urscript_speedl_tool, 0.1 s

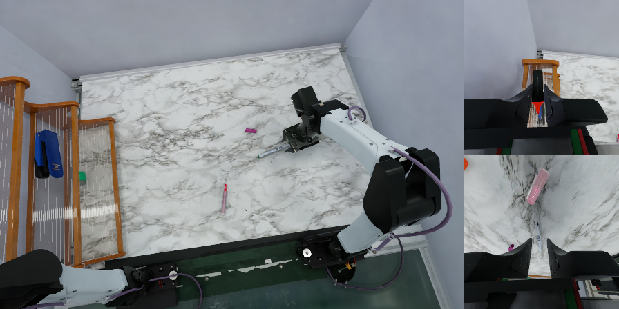R 191 729 240, 1 100 6, 36 5 -93, 35. L -567 429 245, -24 46 85, 97 2 26, 25. Camera 766, 0 96 27, 100 0 0

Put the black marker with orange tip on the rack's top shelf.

speedl(in_tool([-0.045, -0.015, 0.033, -0.15, 0.01, -0.10]), a=5) # right
rq_move(150) # right
speedl(in_tool([-0.021, -0.007, 0.019, 0.00, 0.00, 0.00]), a=5) # left
rq_move(255) # left
